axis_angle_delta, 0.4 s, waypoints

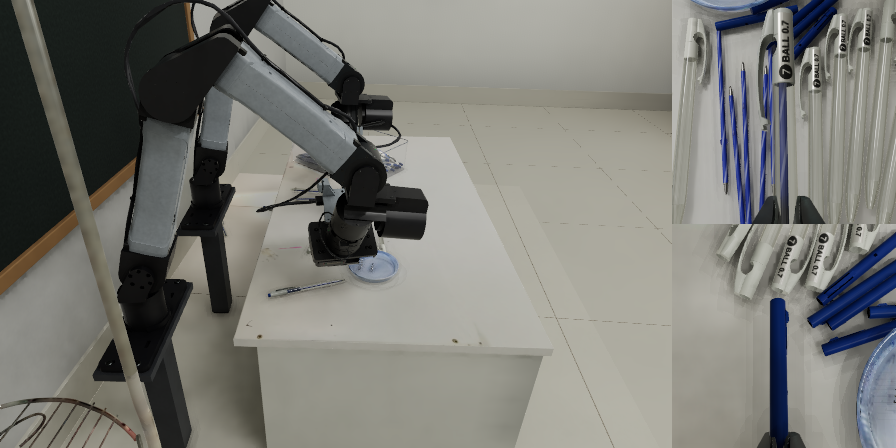R 287 -67 47, -16 55 -82, 97 24 -3, 4. L 312 136 73, 6 -66 -75, -100 -6 -3, 7. Camera 296 -754 519, -1 86 -50, 100 1 1

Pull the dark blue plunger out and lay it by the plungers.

right position: 0.5 0.7 -2.4; rotation: 0.82 0.03 0.57 7.1; gripper: 0.0
left position: 1.3 1.3 -1.3; rotation: 0.95 0.26 0.15 11.9; gripper: 0.0
